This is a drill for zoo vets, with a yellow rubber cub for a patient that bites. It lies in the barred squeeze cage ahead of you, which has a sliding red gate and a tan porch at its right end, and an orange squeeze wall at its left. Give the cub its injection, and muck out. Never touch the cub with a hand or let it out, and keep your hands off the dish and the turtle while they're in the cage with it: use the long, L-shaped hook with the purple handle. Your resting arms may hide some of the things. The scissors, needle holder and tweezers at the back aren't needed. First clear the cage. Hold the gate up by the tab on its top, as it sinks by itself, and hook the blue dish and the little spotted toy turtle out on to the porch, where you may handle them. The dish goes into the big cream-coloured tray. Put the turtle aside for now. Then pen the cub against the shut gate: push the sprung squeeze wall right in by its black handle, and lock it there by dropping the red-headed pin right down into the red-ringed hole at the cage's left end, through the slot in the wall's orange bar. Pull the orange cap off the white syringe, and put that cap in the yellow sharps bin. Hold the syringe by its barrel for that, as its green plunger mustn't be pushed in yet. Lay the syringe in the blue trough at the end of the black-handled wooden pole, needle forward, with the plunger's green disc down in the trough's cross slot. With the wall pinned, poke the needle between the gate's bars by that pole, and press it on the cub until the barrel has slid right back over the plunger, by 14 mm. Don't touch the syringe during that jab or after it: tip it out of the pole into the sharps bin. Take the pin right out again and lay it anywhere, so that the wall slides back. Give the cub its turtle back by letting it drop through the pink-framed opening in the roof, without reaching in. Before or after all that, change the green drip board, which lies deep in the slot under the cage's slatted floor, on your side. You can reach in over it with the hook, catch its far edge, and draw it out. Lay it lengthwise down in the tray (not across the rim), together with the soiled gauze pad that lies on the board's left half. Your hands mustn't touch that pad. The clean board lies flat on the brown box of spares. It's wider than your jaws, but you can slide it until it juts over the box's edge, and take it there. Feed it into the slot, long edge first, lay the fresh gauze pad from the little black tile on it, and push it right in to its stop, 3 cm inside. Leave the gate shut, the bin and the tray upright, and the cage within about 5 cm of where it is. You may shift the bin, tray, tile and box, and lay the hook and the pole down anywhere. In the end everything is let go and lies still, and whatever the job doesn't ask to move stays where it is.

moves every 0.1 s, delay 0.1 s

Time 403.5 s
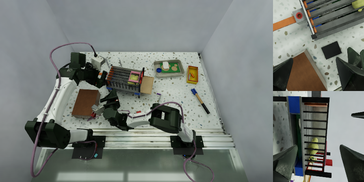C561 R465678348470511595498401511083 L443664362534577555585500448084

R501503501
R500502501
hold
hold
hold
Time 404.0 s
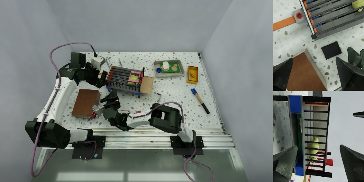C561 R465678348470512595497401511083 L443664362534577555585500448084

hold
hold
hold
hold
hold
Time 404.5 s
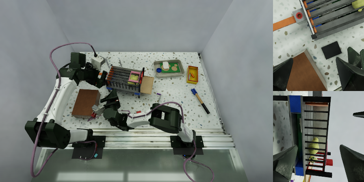C561 R465678348470512595497401511083 L443664362534577555585500448084

hold
hold
hold
hold
hold
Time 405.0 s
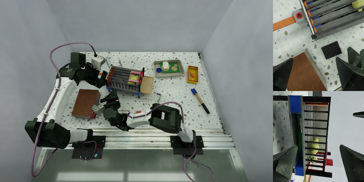C561 R465678348470512595497401511083 L443664362534577555585500448084

done
